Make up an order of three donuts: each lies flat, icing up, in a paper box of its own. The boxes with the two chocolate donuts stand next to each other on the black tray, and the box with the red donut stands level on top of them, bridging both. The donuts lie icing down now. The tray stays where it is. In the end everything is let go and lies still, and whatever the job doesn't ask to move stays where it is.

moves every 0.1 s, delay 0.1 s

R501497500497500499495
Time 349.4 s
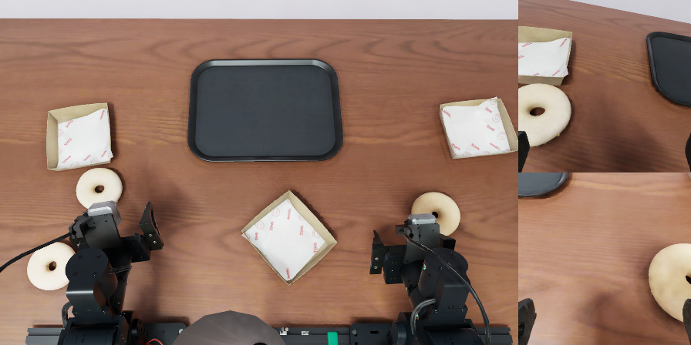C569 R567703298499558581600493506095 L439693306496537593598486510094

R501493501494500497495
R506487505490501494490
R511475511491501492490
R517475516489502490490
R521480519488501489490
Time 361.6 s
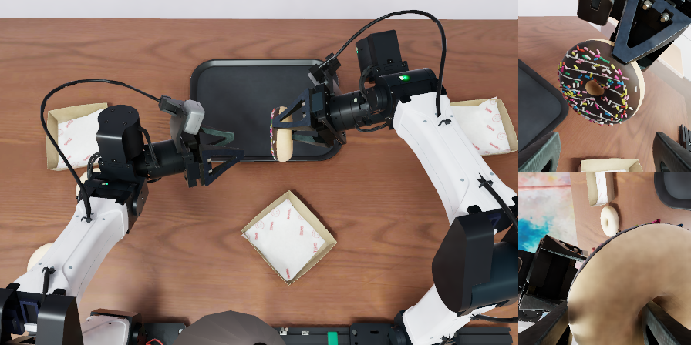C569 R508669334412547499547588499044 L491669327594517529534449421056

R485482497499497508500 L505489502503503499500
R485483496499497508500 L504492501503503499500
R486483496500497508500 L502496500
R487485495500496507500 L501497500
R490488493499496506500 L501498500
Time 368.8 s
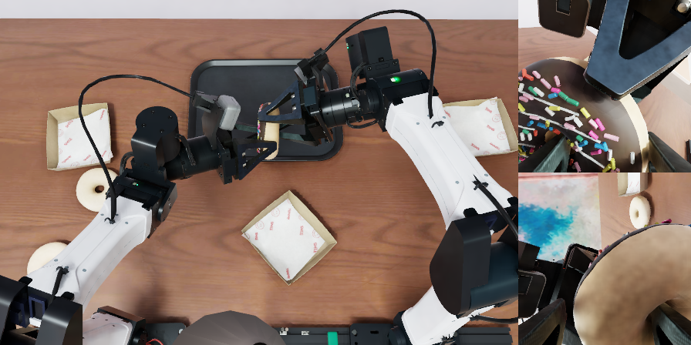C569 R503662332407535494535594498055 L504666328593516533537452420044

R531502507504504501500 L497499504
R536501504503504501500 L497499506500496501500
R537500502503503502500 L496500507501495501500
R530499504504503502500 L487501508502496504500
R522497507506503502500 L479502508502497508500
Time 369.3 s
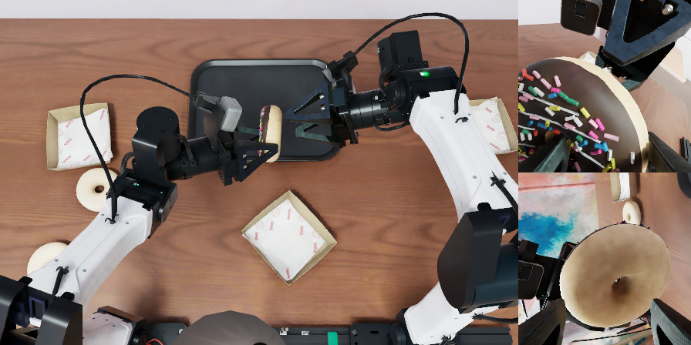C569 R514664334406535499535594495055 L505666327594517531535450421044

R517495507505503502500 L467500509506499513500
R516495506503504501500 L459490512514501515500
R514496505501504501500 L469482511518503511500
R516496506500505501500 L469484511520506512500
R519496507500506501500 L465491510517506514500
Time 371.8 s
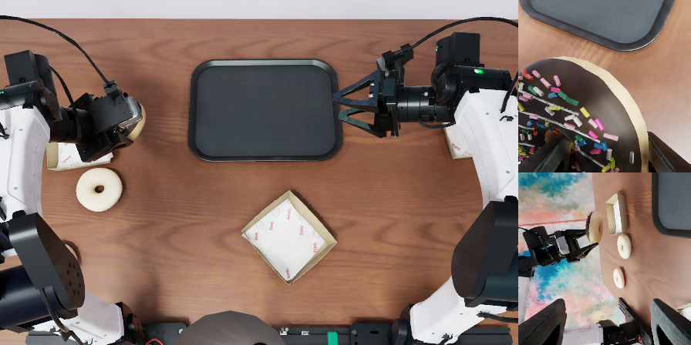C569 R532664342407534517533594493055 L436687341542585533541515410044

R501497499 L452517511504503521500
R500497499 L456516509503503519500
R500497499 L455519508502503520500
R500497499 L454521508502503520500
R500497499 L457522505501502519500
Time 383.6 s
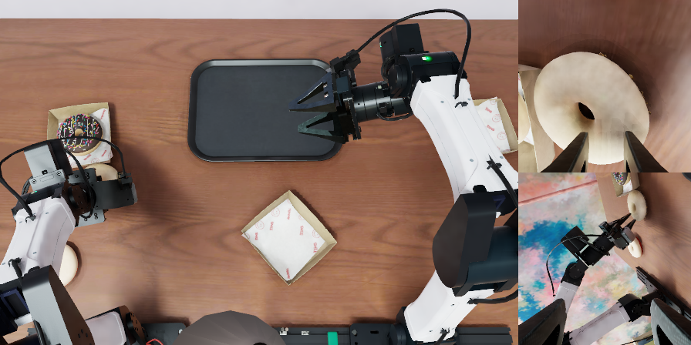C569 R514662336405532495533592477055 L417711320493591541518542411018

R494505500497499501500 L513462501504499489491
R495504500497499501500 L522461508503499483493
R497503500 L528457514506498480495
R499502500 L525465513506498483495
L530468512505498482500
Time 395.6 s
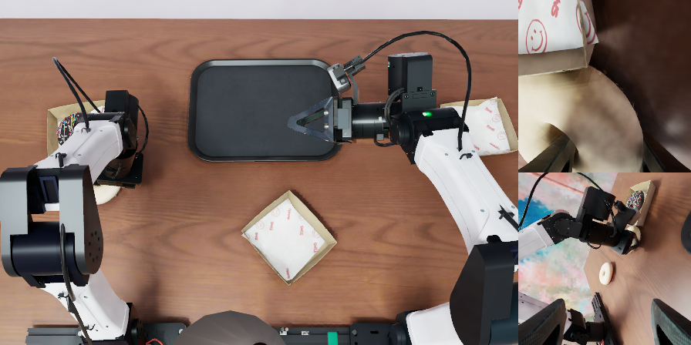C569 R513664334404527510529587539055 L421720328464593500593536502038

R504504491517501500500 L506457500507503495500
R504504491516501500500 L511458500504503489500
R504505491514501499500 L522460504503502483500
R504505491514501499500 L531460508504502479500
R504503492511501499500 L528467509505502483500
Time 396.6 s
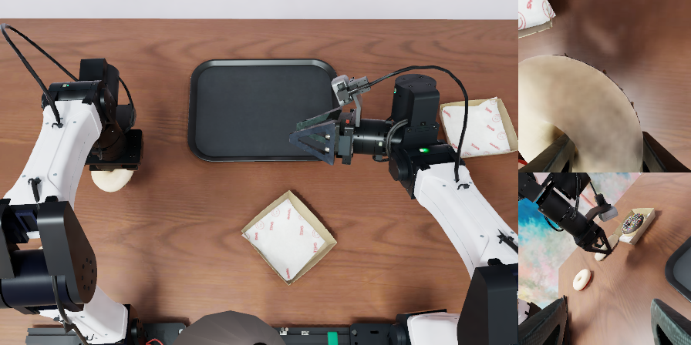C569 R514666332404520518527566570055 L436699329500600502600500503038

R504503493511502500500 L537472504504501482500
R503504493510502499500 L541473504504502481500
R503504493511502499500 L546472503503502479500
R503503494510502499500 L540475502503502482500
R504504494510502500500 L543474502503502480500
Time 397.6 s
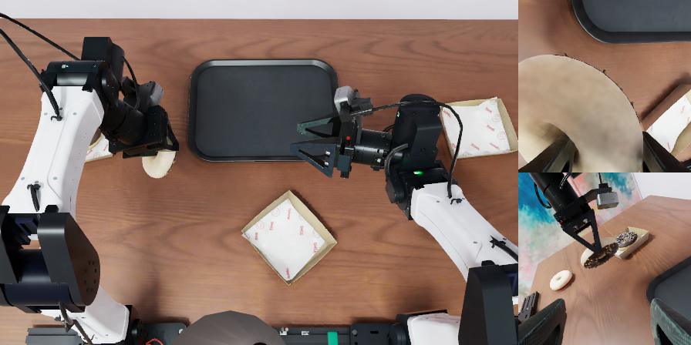C569 R514668330403512523526540588055 L461685332544590505590456503038

R502506494509502499500 L544478499500502479500
R501506494510502499500 L547476500500502477500
R501506495509502499500 L541478500500502480500
R500508495509502500500 L543477499499502479500
R500509495510502500500 L546475500499502477500
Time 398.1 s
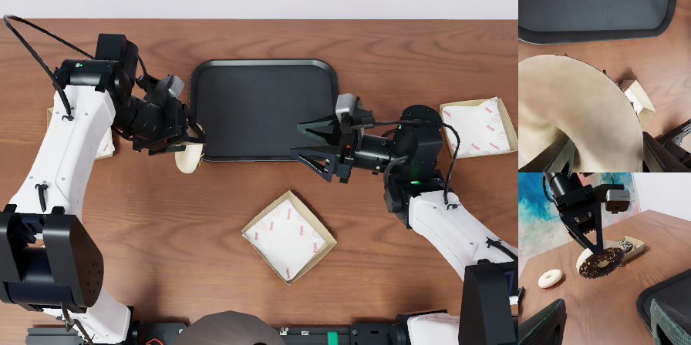C569 R514667329403507524525525593055 L473679333563578505577437503038

R500511496506502499500 L540478498499502480500
R499514497505502499500 L542477495498503479500
R499512497508502499500 L543477494497503478500
R499513497506502499500 L539480491496503481500
R500513498504502499500 L536483487494503482500
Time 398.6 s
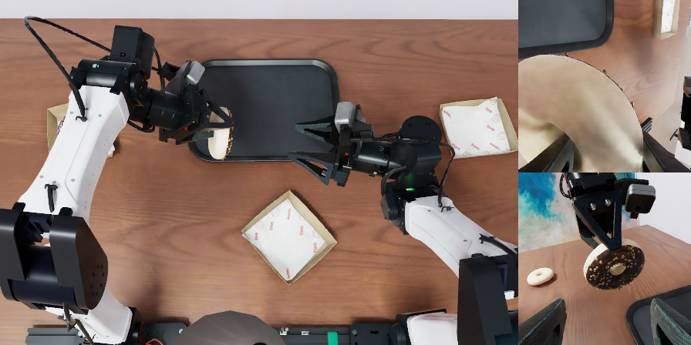C569 R513667328403503524524511596055 L487671336579560507561420499038

R500511499504502500500 L532485487494502483500
R500511499503502500500 L530484486494503484500
R500512498 L526484484494503486500
R500511498499503499500 L522484484495503488500
R500510498500503500500 L518485484496503490500
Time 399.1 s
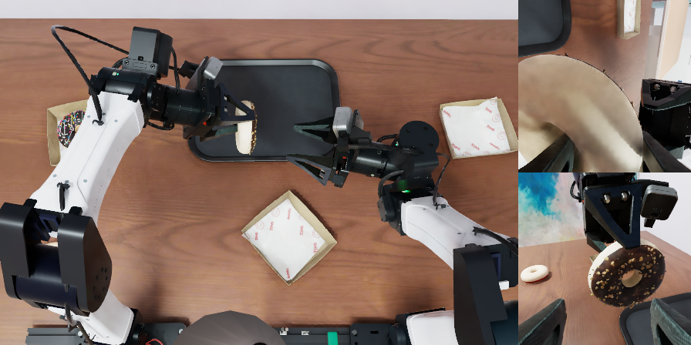C569 R513668328403501523523505597055 L496669338588547506547412501038

R501509499501503500500 L516484483497503491500
R501510499500503500500 L515483483498503492500
R501511499499503499500 L515483483498504492500
R501510499500503499500 L514484484498504492500
R501510499 L513486484499504493500
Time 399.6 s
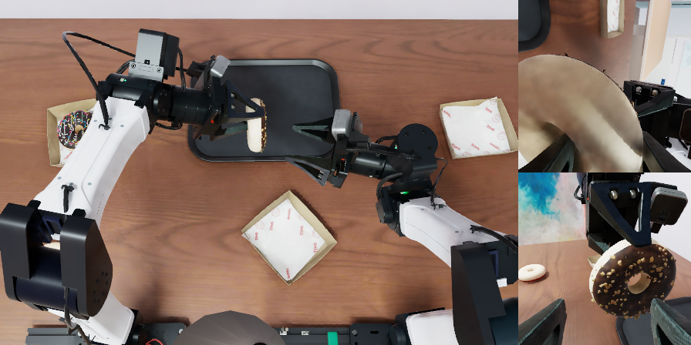C569 R512667328403500524524500597055 L499666338591541506541409503038

R501510499 L510489483499503495500
R502510499498503500500 L508490483499503496500
R502510499498503500500 L507489483499504497500
R501508500498502500500 L507490484500504497500
R501504500 L506490485501504498500
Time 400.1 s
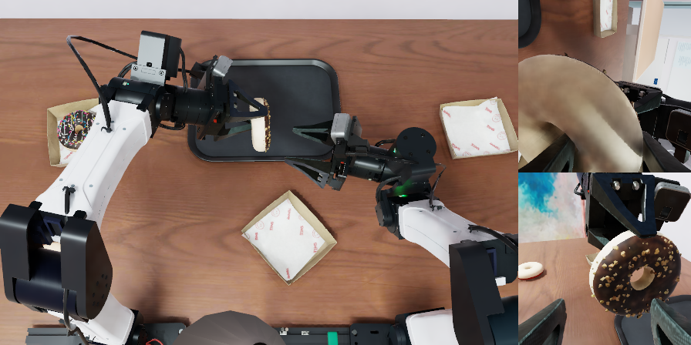C569 R512669328403501525525500597055 L501666337592538505538408504038

L505491488501503498500
L503495492
L501500496
L500502499
hold
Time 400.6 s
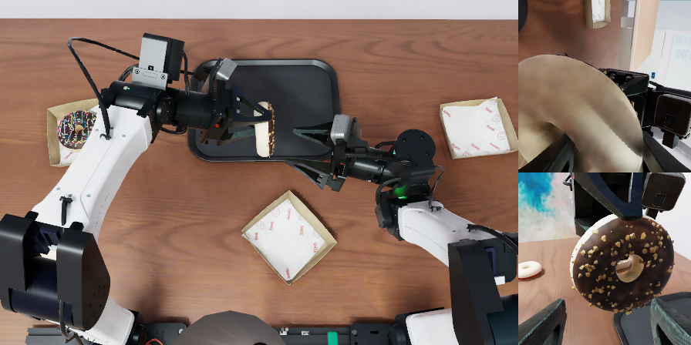C569 R513670328403501526526500597055 L502663334593536503536407502038

hold
R493501501499502500500
R486502503499504500500
R481501503499505500500
R482501505499506500500
R489501505499506500500
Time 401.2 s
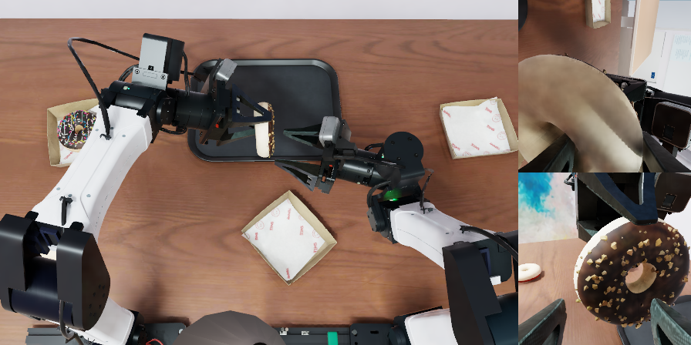C569 R507670327404501527527500596055 L502663334593536503536407503038

R491501506500506500500
R492501505500505499500
R492501504499504499500
R493501504500504500500
R493499504501504500500
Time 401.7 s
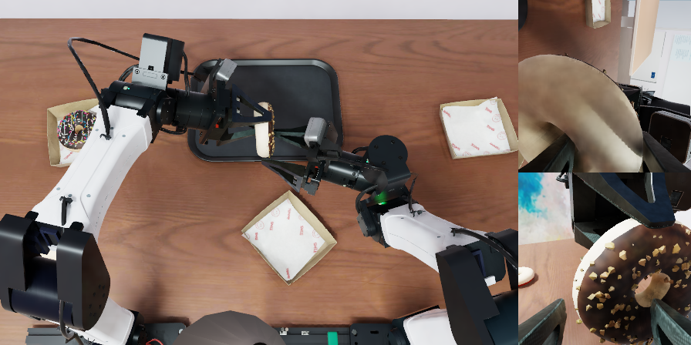C569 R503671327405502532532501595055 L502663334593536503536407503038

R493499503501504500500
R494500503500504500500
R494500503500504500500
R495500501500502500495
R496500500500501499495
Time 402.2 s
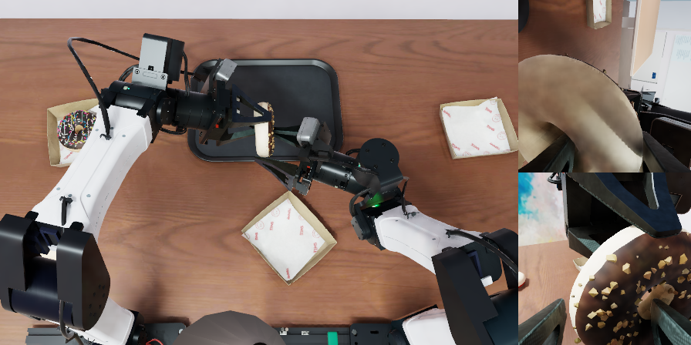C569 R501671328407501536536501593055 L502663334593536503536407502038

R497500499
R497500498
R497499498
R497499497
R498499497500498500495
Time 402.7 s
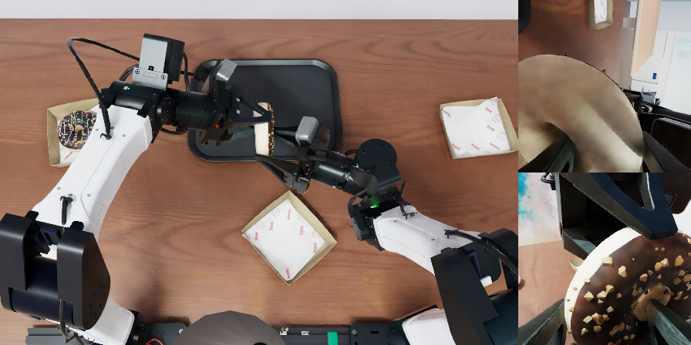C569 R500671329408502538538501592052 L502664334593537503537407503038

R498497498501498500495 L501497499
R497497497501498500490 L501497500
R497497496501497501490 L501497500
R498497497500498501490 L501497499
R499498499499499501490 L501496499
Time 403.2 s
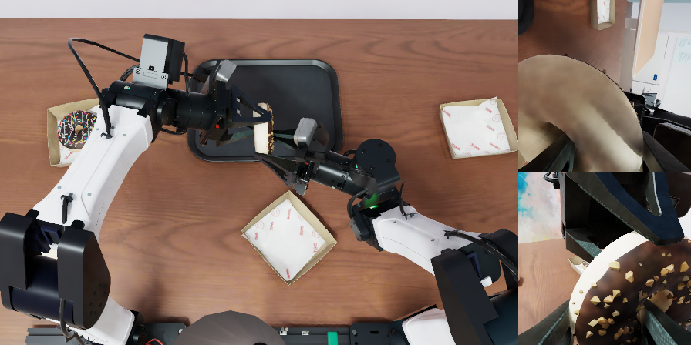C569 R500671329407502538538499593041 L502664334593538503538407504038

R499498499499499501495 L501496499
R499498499499499501495 L501496499
R499498499499499501495 L501496499
R500498499499499501505 L501496499
L501496498
L501496499
L501497499
L501497499
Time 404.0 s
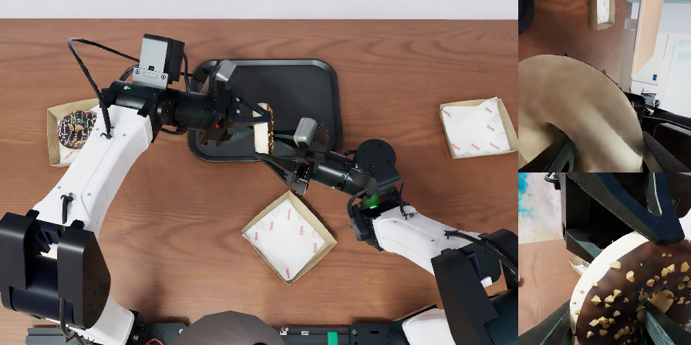C569 R500671329407502538538499593040 L502664334593537503537407505038

L501497499
L501498499
L501498499
L501498499
L501498499
L501498499
L501499499
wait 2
L501499499501501500514
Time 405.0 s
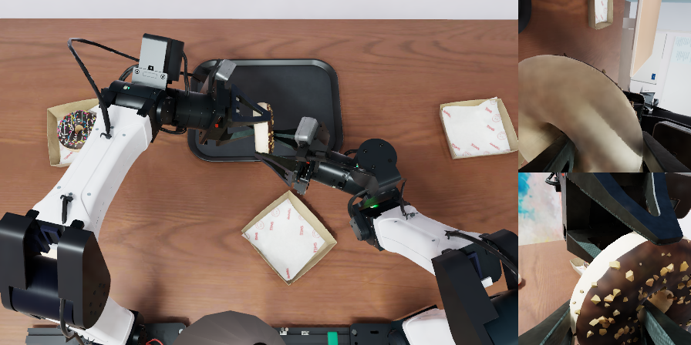C569 R500670329407501537537500593040 L502664334593537503537407504038

L501499499501501500512
L500501500499499501506
R499501501503501498500 L499504502497497503500
R500502501504501498500 L499504502497497503500
R500501501504501498500 L499504502497497503500
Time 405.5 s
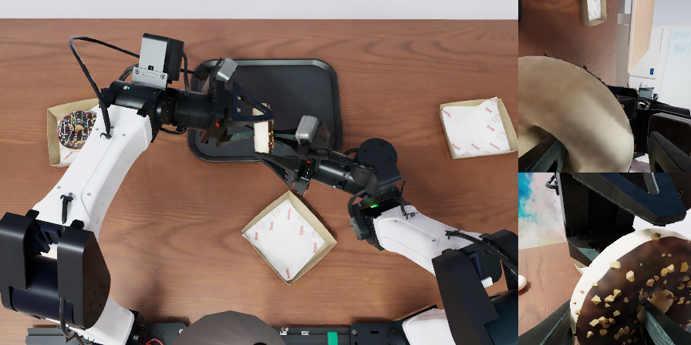C569 R500670328407501536536504593040 L502663333594534501534406500050

R500502501503501498500 L494503504497496502500
R500501501 L488503506498496502500
L483503505499496501500
L480502504500497500500
R502499503 L474501504501497499500
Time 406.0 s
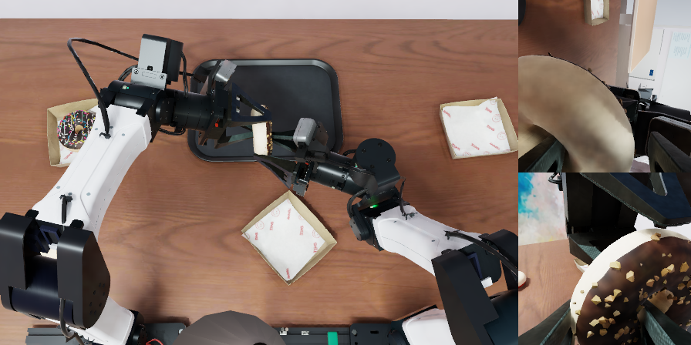C569 R499671328406502535535501594040 L502663333594535501535406503050

R503499504 L468501505502496499500
R503498505 L462502505503495499500
R504498505 L459502504504495499500
R508498504501502498500 L457504502504494505505
R512499503502502494500 L457506501503493511505
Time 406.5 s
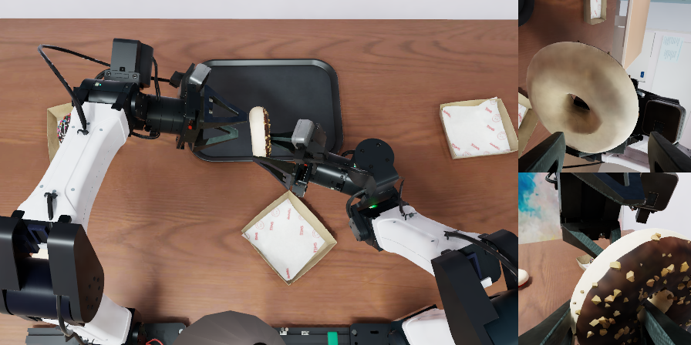C569 R499672327406504534534502594040 L489663331595531503531405509051

R516499499504501489500 L455510499503493518500
R519494496509499487500 L451517496502493523500
R515488497512498490500 L457518497503494521500
R513489494514497488500 L456522494502494523500
R513496490513497485500 L454524489498493524500
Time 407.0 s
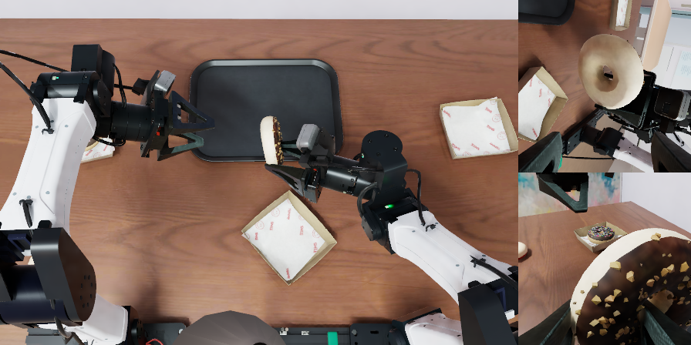C569 R505676324409522534535500594040 L477664329589545509544411512054

R511495491513497487500 L458523490497493522500
R510494493515497486500 L456525487496493523500
R510498493514498483500 L453530483493493524500
R509498495513499485500 L456529483492493522500
R507498496515499485500 L455532480490493523500
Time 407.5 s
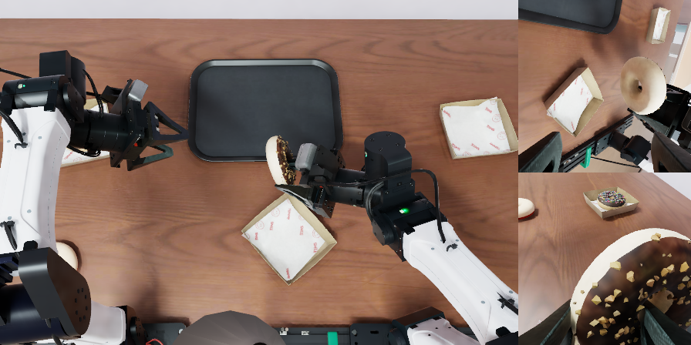C569 R510680317413539531529488595040 L464667325576563515561423518054

R506502493513499483500 L453535476488492524500
R504503494511499485500 L457533477489493522500
R504502495512499484500 L455533475488493522500
R505505493511500482500 L453534472487492523500
R504503495509500484500 L457532474488493521500
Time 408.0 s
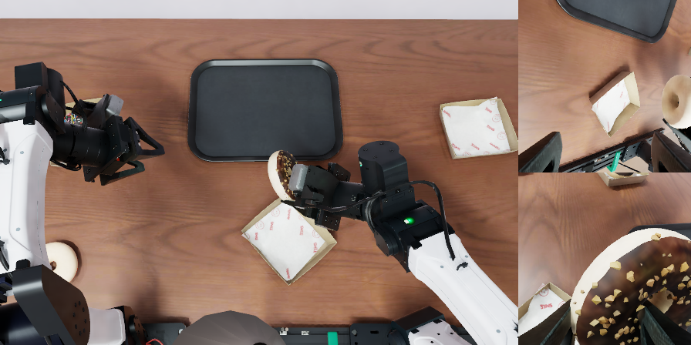C569 R512685310422555531521477595040 L452673320560578516573438527054

R504504496510500484500 L456532472487493522500
R505507495509501482500 L453533470486492523500
R504506495508501484500 L457531471487492521500
R505506497509501483500 L455532470487492522500
R505508496509501482500 L453533469487491523500
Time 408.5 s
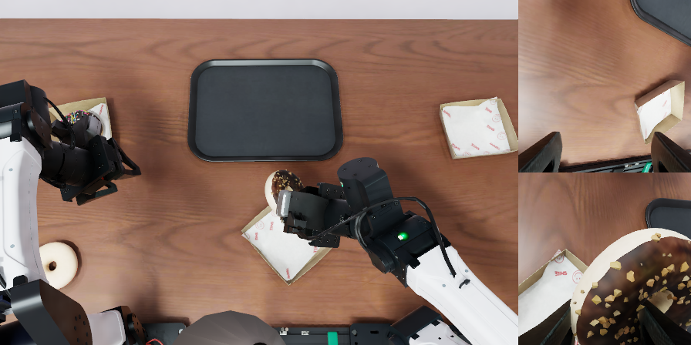C569 R513690305435569532512468594040 L441680313542589515582456536054

R504506497508501485500 L457530471487491521500
R504507498509502484500 L456530469486491522500
R505510496508502482500 L453531467485490523500
R505508498507502484500 L457529468486490521500
R506510500507503483500 L455530467485490522500
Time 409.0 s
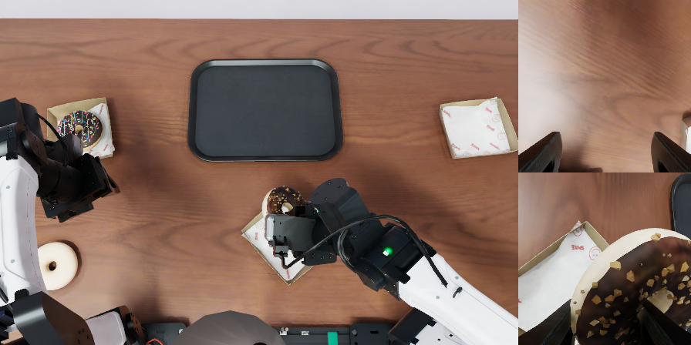C569 R513695299449579534501461592040 L431687308524596512586474544054

R505513499507503482500 L454531465485489523500
R503513500506503484500 L458528466485490520500
R504514502506504483500 L458529463485489521500
R504516502507504482500 L456530463485489523500
R503514503506504485500 L461527463485490520500
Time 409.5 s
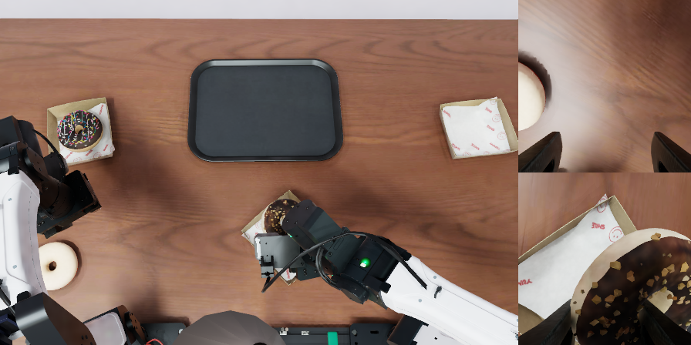C569 R513702295466587537489457590040 L419695302503600507585494552054

R504509506506505488500 L464526464485490519500
R503505508505505491500 L467524467486490518500
R501503507504504493500 L470524467486491517500
R501502506504504495500 L472521467487491516500
R500501505503503496500 L475518469487492514500
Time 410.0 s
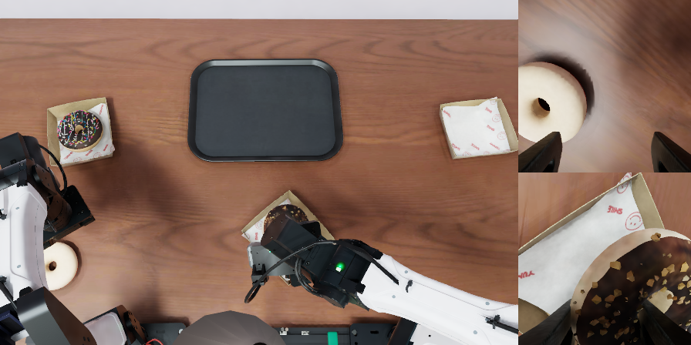C569 R514707294480589541482456588040 L410704297485599501581512558054

R500500505502503497500 L479516470488492512500
R500500505502503498500 L482515473488492511500
R499498505502503499500 L484516473488492510500
R499498505502502499500 L485516474488493510500
R499498504 L486517474488493509500
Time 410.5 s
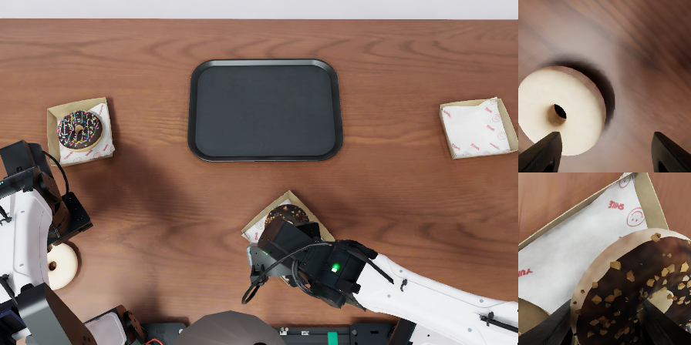C569 R515707295482589542482455588040 L407707296478597498577519561054

R499499504 L487516475488494509500
R499499503 L488514476488495508500
R500499502 L490511476488495506500
R499499502 L491510477489496506500
L492509478489496505500
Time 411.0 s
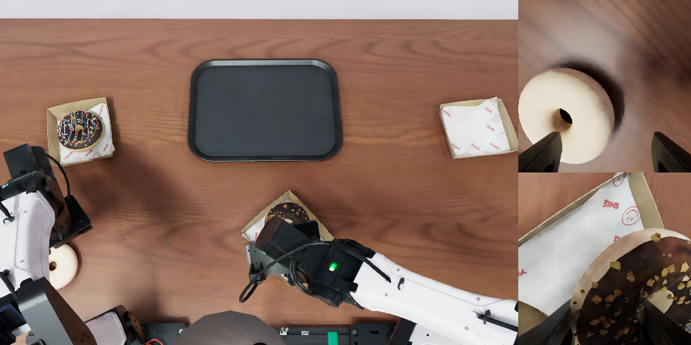C569 R514707296483588543483454587040 L406709295474597496575522562054

L492509478489496505500
L492507481491497505500
L493503486494498504500
L494500491496499503500
L496499495498499502500
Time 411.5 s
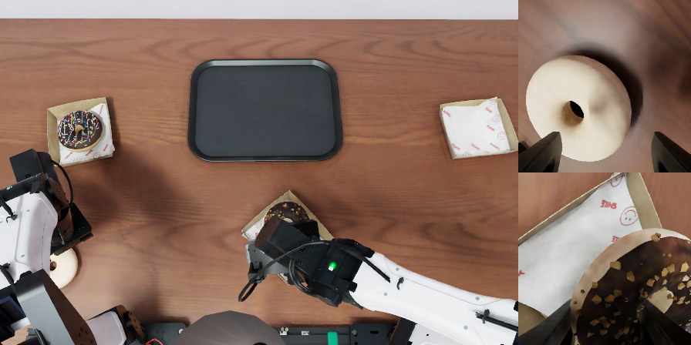C569 R514707296483588544483454587040 L405711290471595488573530562054

L497500497
L499500498
hold
hold
hold
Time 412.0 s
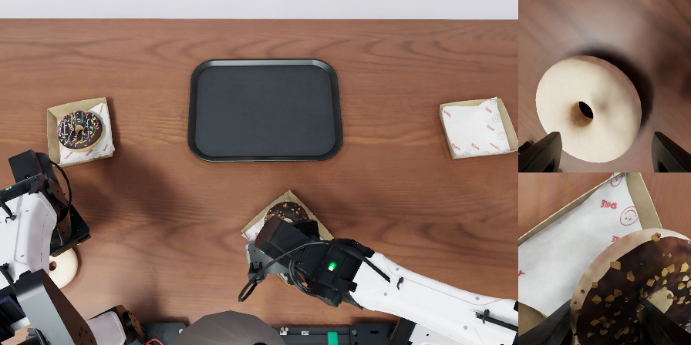C569 R514707296483588544483454587040 L404711290470594487572532562054

hold
R500509498497501499500 L500508499497499499500
R500519497495502497500 L499516497493498498500
R499526497494503495500 L499521496492497498500
R499528498493503495500 L498519499494497499500
R499524498494503496500 L498515502497497500500
R498518498496502498500 L498513502497498500500
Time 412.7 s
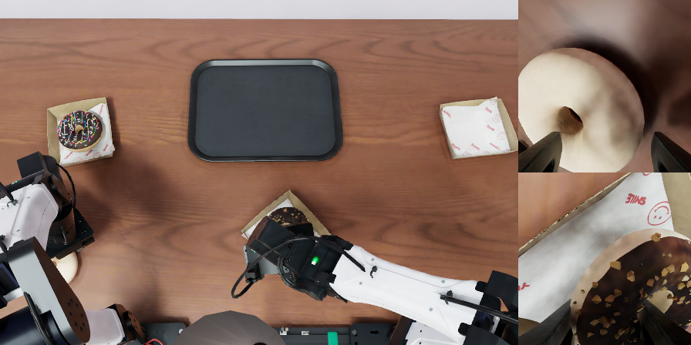C569 R515715295492592539482461590040 L404717288474594477572535560054

R497513499497502500500 L498511502
R498512499497501500500 L498510503499499500500
R499511498497501499500 L498506502499499500495
R499510497 L499503502500499500495
R500509496 L500503503500499500490
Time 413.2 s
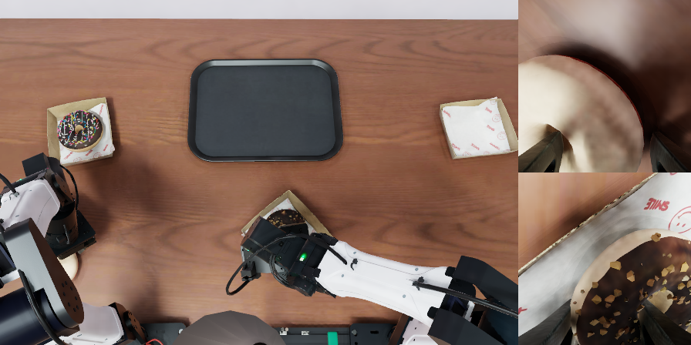C569 R514720296494593537483462591040 L404721287474593474571537560051

R503509495497500499500 L501503504501499499490
R504509495497500499514 L502503505502499498490
R503509494497500499509 L502502505502500498490
R503502495498500501500 L502502505502500498495
R502496495498499502500 L501502505502500499495
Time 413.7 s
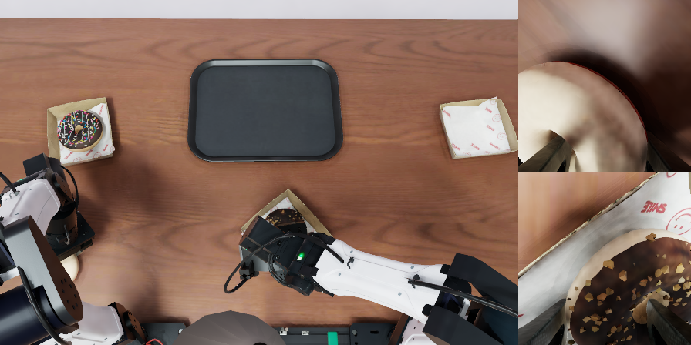C569 R513720297494592538484461591050 L403721287473592472570539560042

R502490495499499504500 L501494506504500500495
R502483494500498505500 L500486506507501501505
R501473495503497507500 L500475506510502503500
R502467496504497508500 L500464505512504504500
R502469498502497512505 L506460505510505499500
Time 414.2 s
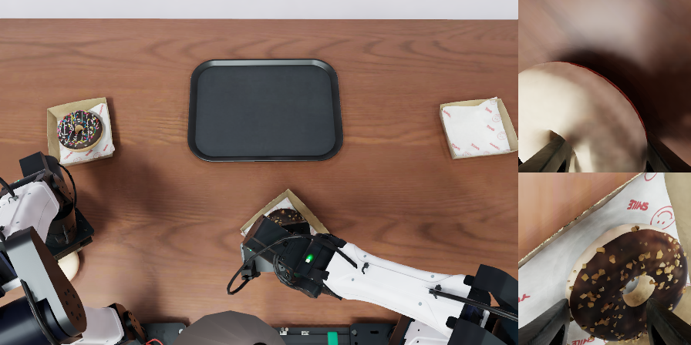C569 R514714296490591539485459590050 L404718289473594479570534563042

R502473500500497515505 L513460508507507493500
R504479501497497515500 L520463518508508488500
R506484500495497515500 L525464526511509487500
R505490498495497513500 L526470525510509488500
R504490498495496514500 L531472526510510487500
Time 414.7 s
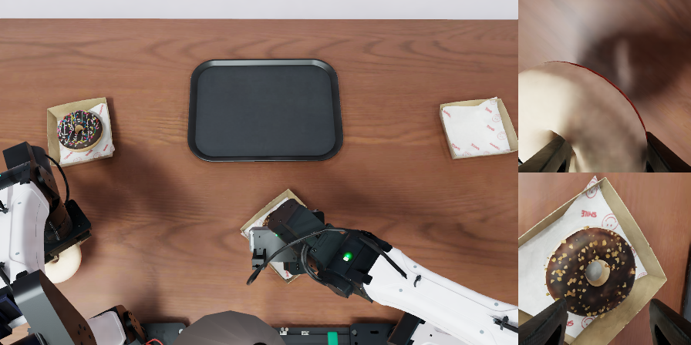C569 R514702299472587541494456590053 L411706290485598485576521561042

R504489500495496515500 L535472527510510486500
R504490500496495514500 L533474525510509487500
R502490500496495515500 L535475525510509486500
R502490500495494516500 L538475524510509485500
R502491499495495515500 L536476523509508486500
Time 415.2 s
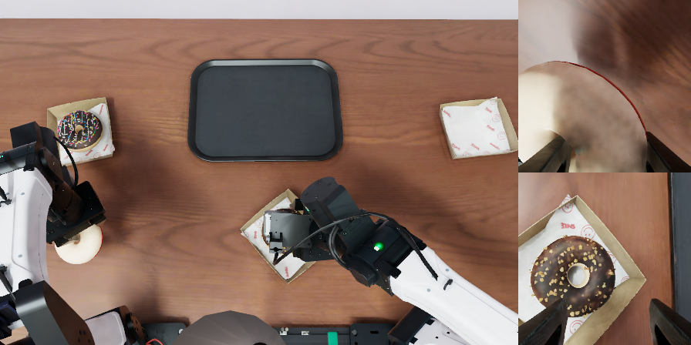C569 R515697303457582538503459591053 L423698298503600494583501555042

R501489499496494516500 L537477523509508485500
R500488500496494517500 L539477522508508484500
R500489500496494516500 L537478521507507485500
R499488500496494516500 L539477521508507484500
R499486501497494518500 L542477521508507483500
